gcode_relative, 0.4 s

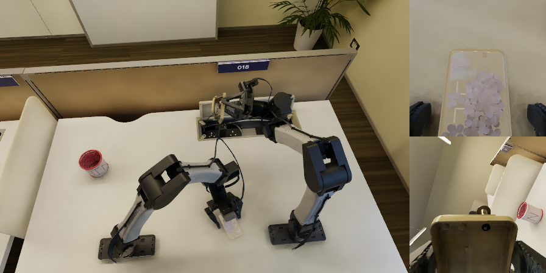R 384 -69 321, 15 98 13, 34 7 -94, 52. L 66 -65 15, -70 -26 -66, -35 94 0, 76. Camera -153 32 969, 53 -3 -84, -8 -100 -1

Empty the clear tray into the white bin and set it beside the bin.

T1 G91 G1 X0.0 Y0.0 Z0.0 A0.0 B0.0 C0.0 S10.5
T2 G91 G1 X0.0 Y-0.7 Z1.9 A0.0 B0.0 C0.1 S49.0
